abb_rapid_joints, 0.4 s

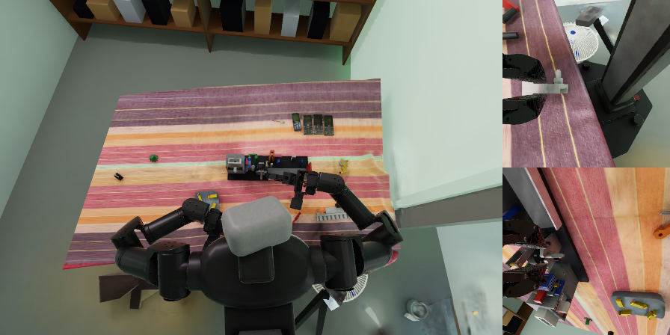R joints -9 -50 28 -109 63 -40 30, 379 -91 106, 32 65 -69, 5 71 70, 22. L joints -19 55 -63 -120 -55 -50 -55, 94 87 34, -31 -34 -89, 28 86 -42, 15. Camera 66 0 1286, 30 0 -96, -5 -100 -2
T_ROB_R: MoveAbsJ [-8.8,-49.9,28.4,-109.5,63.0,-39.9,30.0], vmax, fine, tool0;
T_ROB_R: g_MoveTo 22.3;
T_ROB_L: MoveAbsJ [-19.4,55.1,-63.1,-120.0,-54.6,-50.1,-55.1], vmax, fine, tool0;
T_ROB_L: g_MoveTo 14.8;

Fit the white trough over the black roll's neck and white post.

T_ROB_R: g_MoveTo 22.8;
T_ROB_L: MoveAbsJ [-20.1,56.9,-62.3,-123.9,-50.5,-48.9,-58.3], vmax, fine, tool0;
T_ROB_L: g_MoveTo 0.0;
